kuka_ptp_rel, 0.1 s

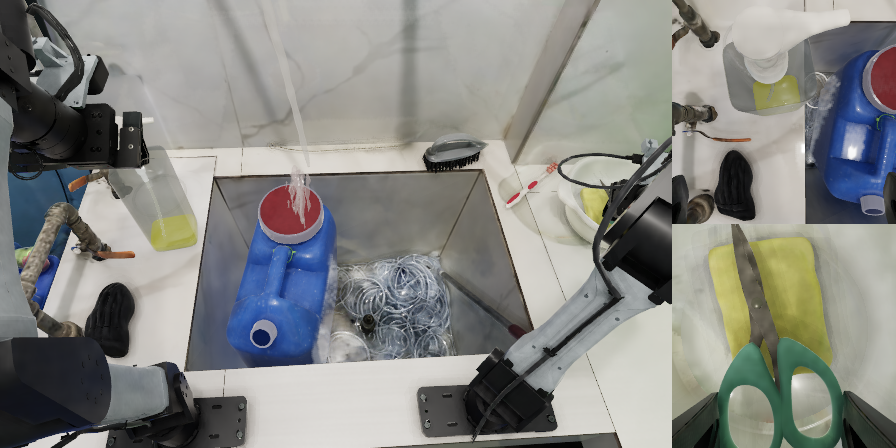R joints -50 111 78 -35 -11 -30, 309 -548 74, 38 -16 -91, -31 -95 4, 60. L joints 14 77 97 -84 5 12, 271 281 312, 44 1 -90, 0 -100 -1, 98. Camera -117 0 721, 55 -2 -83, -5 -100 0

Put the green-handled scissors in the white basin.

R: PTP_REL {A1 0.06, A2 0.11, A3 -0.15, A4 0.13, A5 0.09, A6 0.05}
R: GRIP(18.8)
